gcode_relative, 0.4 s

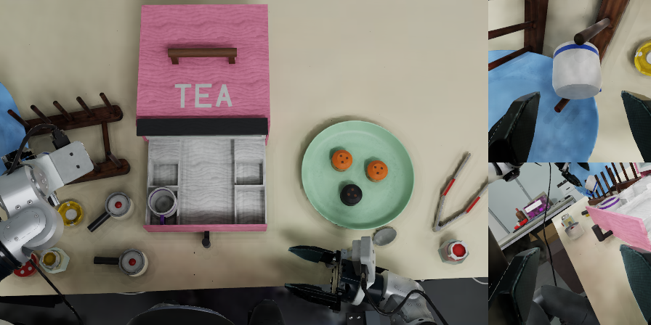R 167 -127 81, 22 97 8, 84 -15 -53, 62. L 292 273 113, 31 27 -91, -80 -44 -40, 62. Camera 93 -53 930, 27 1 -96, 4 -100 0

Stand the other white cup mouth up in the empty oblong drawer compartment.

T1 G91 G1 X0.0 Y0.0 Z0.0 A0.0 B0.0 C0.0 S62.4
T2 G91 G1 X10.1 Y9.1 Z-24.0 A1.2 B-1.6 C0.3 S61.5
